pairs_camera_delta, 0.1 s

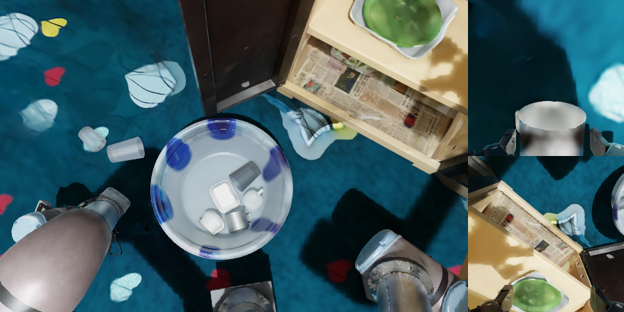R 463 -111 523, -10 -23 97, -99 15 -7, 87. L -484 189 1050, -1 4 100, -78 62 -3, 84. Camera 1101, 0 -25 -97

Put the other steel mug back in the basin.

R: grip=+1 | L: position x=+0 y=-1 z=+9 rotation rx=+0.0 ry=+0.0 rz=+0.1 grip=-3
